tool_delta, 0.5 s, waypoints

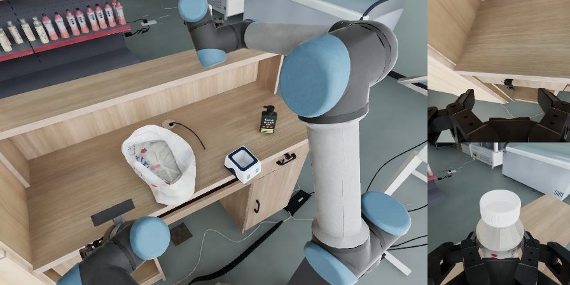R -25 372 968, 11 50 86, 99 -1 -12, 52. L -292 677 298, -61 73 30, 69 30 66, 85. Camera 777, 0 71 70, 100 0 0

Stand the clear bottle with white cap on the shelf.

R504496503499501501460 L500500500500500500501
